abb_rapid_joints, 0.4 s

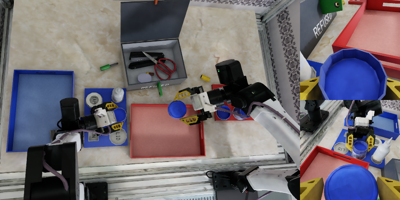R joints 24 96 73 -46 -62 -73, 263 -26 202, -19 87 -45, 95 27 12, 59. L joints 6 101 24 23 68 54, 270 164 39, 26 -91 -31, -96 -27 -2, 57. Camera 153 202 860, 20 -19 -96, -5 -98 19
T_ROB_R: MoveAbsJ [23.6,95.5,73.4,-45.7,-62.1,-73.1], vmax, fine, tool0;
T_ROB_R: g_MoveTo 58.9;
T_ROB_L: MoveAbsJ [5.7,101.4,23.9,23.1,68.3,53.8], vmax, fine, tool0;
T_ROB_L: g_MoveTo 56.8;

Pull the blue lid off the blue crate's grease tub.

T_ROB_R: g_MoveTo 18.8;
T_ROB_L: MoveAbsJ [5.0,98.8,25.2,16.4,67.0,55.7], vmax, fine, tool0;
T_ROB_L: g_MoveTo 15.5;
